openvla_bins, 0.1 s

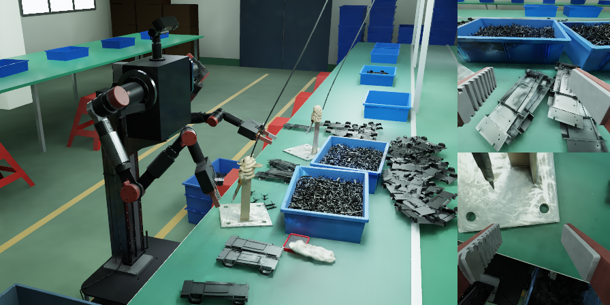R -44 184 1822, 37 88 31, -3 35 -94, 58. L 210 -63 2313, 87 46 -20, -37 31 -88, 70. Camera 894, 0 -94 -34

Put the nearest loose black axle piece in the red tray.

135 122 148 129 125 126 202 128 128 128 128 128 128 255
